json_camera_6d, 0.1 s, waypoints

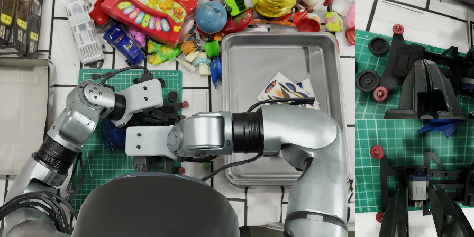R -26 58 705, -30 17 94, 4 -98 19, 19. L -30 1 718, 74 20 65, 10 92 -39, 0. Camera 734, 0 -17 -98
{"right": {"position": [-0.026, 0.058, 0.705], "rotation": [-0.954, -0.088, -0.287, 0.035, -0.982, 0.185], "gripper": 0.019}, "left": {"position": [-0.030, 0.001, 0.718], "rotation": [0.670, -0.349, -0.656, 0.095, 0.916, -0.390], "gripper": 0.000}}

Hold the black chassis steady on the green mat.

{"right": {"position": [-0.026, 0.059, 0.707], "rotation": [-0.954, -0.086, -0.287, 0.032, -0.982, 0.187], "gripper": 0.000}, "left": {"position": [-0.031, 0.002, 0.720], "rotation": [0.670, -0.349, -0.656, 0.096, 0.916, -0.390], "gripper": 0.000}}
